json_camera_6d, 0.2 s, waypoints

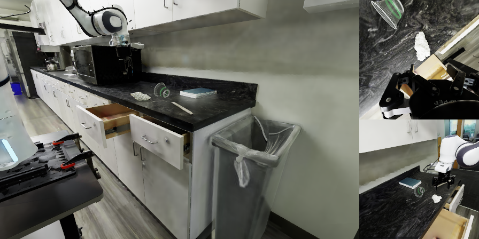R -288 -239 977, 8 91 41, 0 41 -91, 88. Camera 248, 1 -94 -34
{"arm": {"position": [-0.288, -0.239, 0.977], "rotation": [0.997, -0.073, -0.037, -0.003, 0.413, -0.911], "gripper": 0.088}}

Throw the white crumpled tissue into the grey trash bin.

{"arm": {"position": [-0.256, -0.233, 1.004], "rotation": [0.997, -0.051, 0.056, 0.071, 0.366, -0.928], "gripper": 0.088}}
